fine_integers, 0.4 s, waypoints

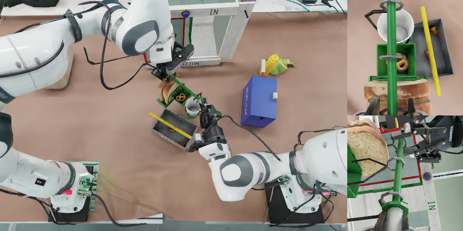R 258 -73 309, 98 20 -5, 8 -17 98, 18. L 366 57 320, -12 -13 -99, -75 66 0, 32. Camera -50 34 1037, 33 1 -94, -1 -100 -1
25792,-7290,30934,12956,13090,14585,1826,36594,5702,32012,12320,-27153,1003,3201

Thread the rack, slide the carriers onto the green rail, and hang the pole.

25772,-7297,30954,12952,13091,14579,20,36425,5267,31967,12433,-27125,1070,17
